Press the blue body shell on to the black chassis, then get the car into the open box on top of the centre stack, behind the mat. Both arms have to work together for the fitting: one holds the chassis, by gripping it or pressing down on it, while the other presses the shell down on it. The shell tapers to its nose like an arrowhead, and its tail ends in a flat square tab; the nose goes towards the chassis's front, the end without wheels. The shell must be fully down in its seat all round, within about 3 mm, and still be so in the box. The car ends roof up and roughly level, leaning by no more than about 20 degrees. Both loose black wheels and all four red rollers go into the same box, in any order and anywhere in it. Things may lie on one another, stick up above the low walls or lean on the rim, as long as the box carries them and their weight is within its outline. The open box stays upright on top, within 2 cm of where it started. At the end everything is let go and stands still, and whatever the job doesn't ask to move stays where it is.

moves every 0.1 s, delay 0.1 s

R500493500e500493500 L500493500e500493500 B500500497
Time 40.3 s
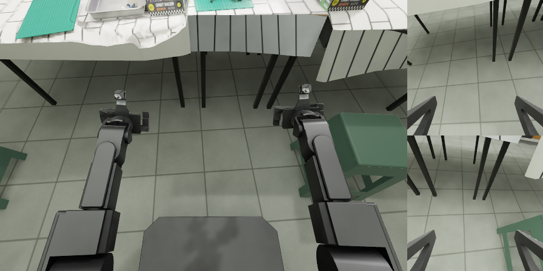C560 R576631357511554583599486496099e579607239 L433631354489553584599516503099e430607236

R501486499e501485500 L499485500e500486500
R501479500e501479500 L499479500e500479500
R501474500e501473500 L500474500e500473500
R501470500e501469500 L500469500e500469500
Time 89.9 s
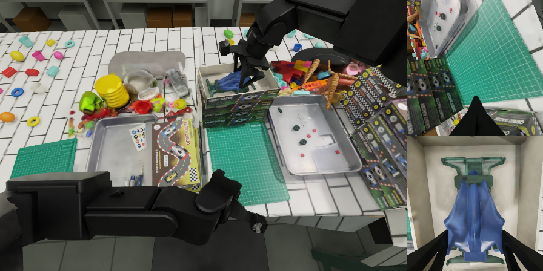C561 R529600362470595498485498599065e585527312 L520615285548569555468571437000e420583276

hold
hold
R500500500499500499514
R500500500499500500513
R500500501500501500510
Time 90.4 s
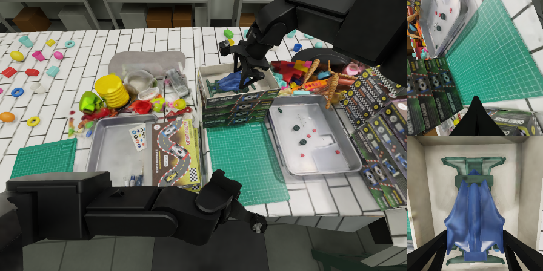C561 R529600362471596497485498599071e585527312 L520615285548569555468571437000e420583276

hold
hold
hold
R501482499
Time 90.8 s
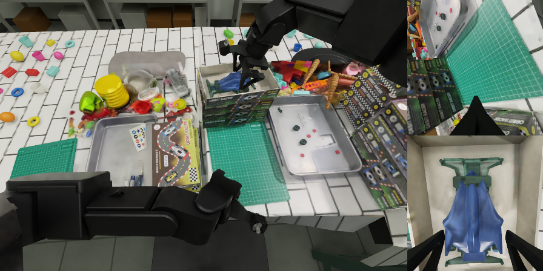C561 R529600363471596498485498599076e585526312 L520615285548569555468571437000e420583276

R501464499
R518461493502501497500
R534463487502505496500
R540485477500505495500
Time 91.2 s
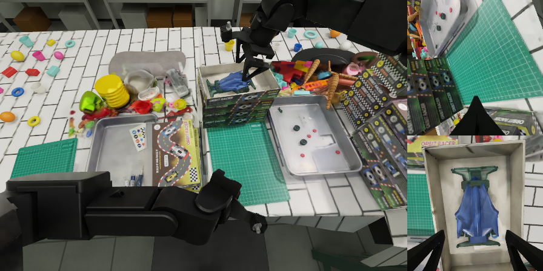C561 R531589360471596497490500599076e591521310 L520615285548569555468571437000e420583276

R535500475500504495500
R529505473499503496500
R518504480
R520506480498502497500
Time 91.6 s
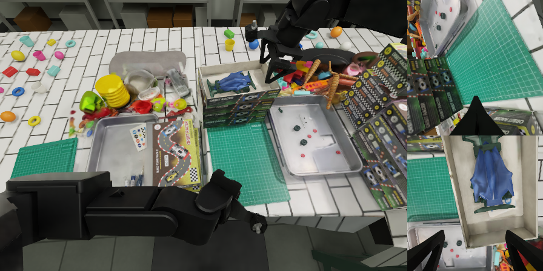C561 R545586354477597501498499600076e606517302 L520615285548569555468571437000e420583276

R525508479498504496500
R533510474498505496500
R525509481499504497500
R520511481499502498500
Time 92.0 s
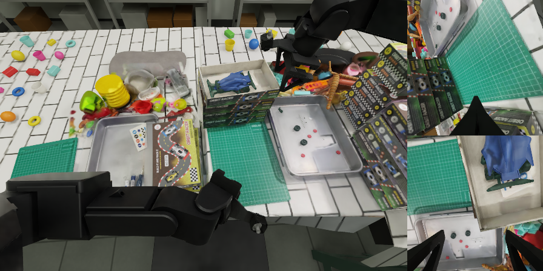C561 R555588347481598501506500600076e614518296 L520615285548569555468571437000e420583276

R521515481499503497500
R530519477498506495500
R523515482498504496500
R518517484499502496500
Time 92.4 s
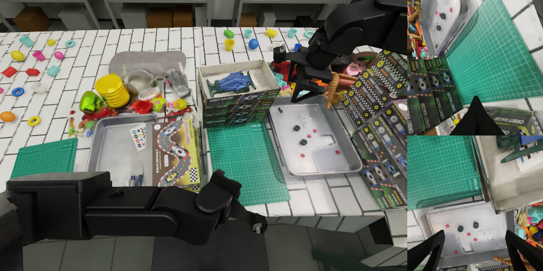C561 R564593341484599501513501599076e621519290 L520615285548569555468571437000e420583276

R520521484499504496500
R525527478498506496500
R521521483498504496500
R516519484498503497500
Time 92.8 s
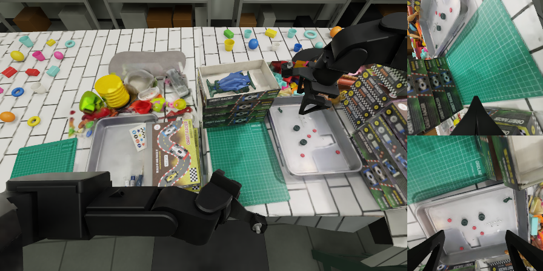C561 R572601337490599501520501598076e625522286 L520615285548569555468571437000e420583276

R518521486500504497500
R525528480498505496500
R520521482497504496500
R517520486498504496500
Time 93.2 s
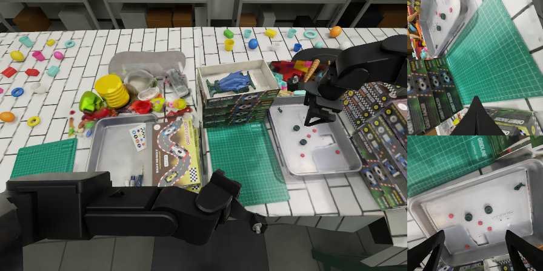C561 R580610331494600500528502596076e628525282 L520615285548569555468571437000e420583276

R518523487500505496500
R522527482498506496500
R518521483497504496500
R511517492499502498500
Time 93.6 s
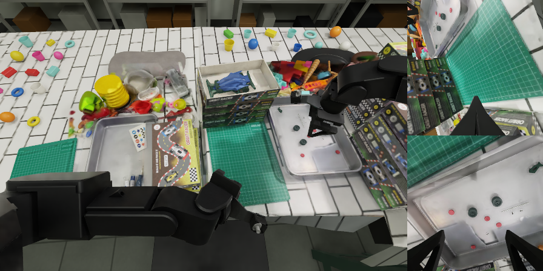C561 R585617328498600500534501594076e629527280 L520615285548569555468571437000e420583276

R507517497
R509519496
R509517496
R505513498
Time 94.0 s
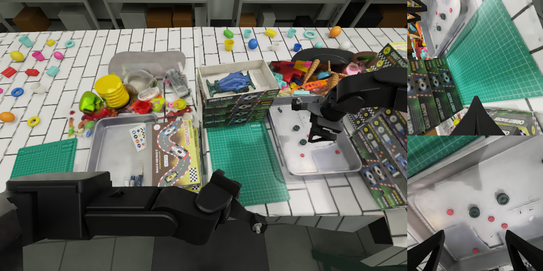C561 R587623326498600500535501594076e629529279 L520615285548569555468571437000e420583276

R503512499
R503511499
R503511498
R504512498
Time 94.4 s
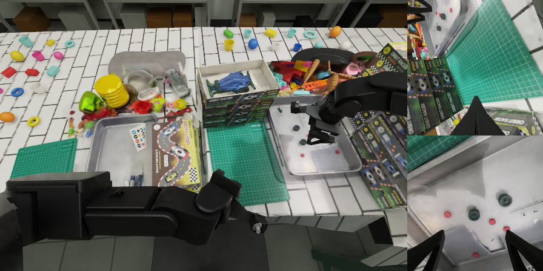C561 R588626326498600500535501594076e628531280 L520615285548569555468571437000e420583276

R504511498
R503507498
R502504499
R502503499
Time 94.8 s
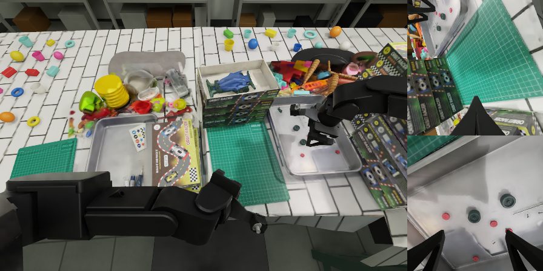C561 R588628326498600499535501594076e628532280 L520615285548569555468571437000e420583276

R502503499
R502503499
R501503499
hold
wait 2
